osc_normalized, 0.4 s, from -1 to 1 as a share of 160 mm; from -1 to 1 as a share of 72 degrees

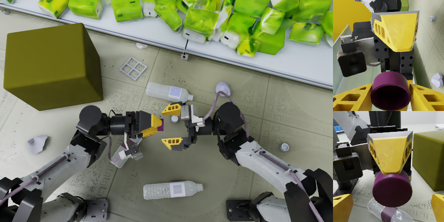R 243 3 235, -1 100 -2, 100 0 -5, 79. L 244 27 245, 1 -100 0, -1 0 -100, 35. Camera 58 -1 893, 34 0 -94, 0 -100 0

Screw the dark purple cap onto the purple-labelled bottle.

[0.004, -0.001, 0.004, -0.003, 0.000, -0.002, -0.71, 0.000, 0.000, 0.000, 0.000, 0.000, 0.000, 0.53]
